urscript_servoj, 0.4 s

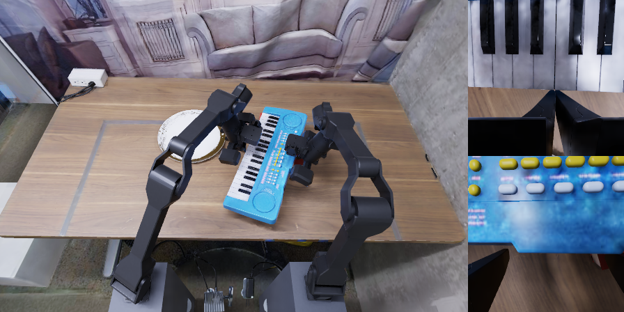R joints -3 102 81 -65 -16 -70, 341 -216 93, 7 28 -96, 93 -37 -4, 86. L joints -31 136 130 -73 16 79, 410 -47 93, 2 -33 -94, -93 34 -14, 0. Camera -114 10 822, 56 -3 -83, -1 -100 3
servoj([-0.0444, 1.7884, 1.4095, -1.1339, -0.2844, -1.2206]) # right
rq_move(0) # right
servoj([-0.5333, 2.3741, 2.2763, -1.2813, 0.2762, 1.3775]) # left
rq_move(255) # left

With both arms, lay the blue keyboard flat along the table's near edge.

servoj([0.0236, 1.6806, 1.2901, -1.0600, -0.2871, -1.0506]) # right
servoj([-0.5244, 2.3567, 2.2552, -1.3074, 0.3273, 1.5185]) # left
